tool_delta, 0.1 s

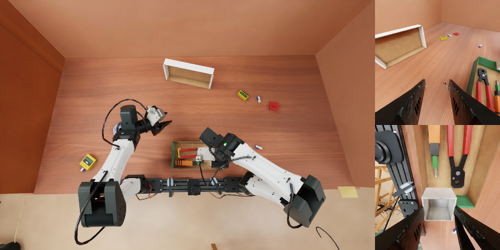R 134 779 79, 1 100 -8, 4 8 100, 51. L -97 732 264, 78 43 46, 51 0 -86, 44. Camera 878, 0 95 30, 100 0 0

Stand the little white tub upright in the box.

R502494518503499499460 L500500500
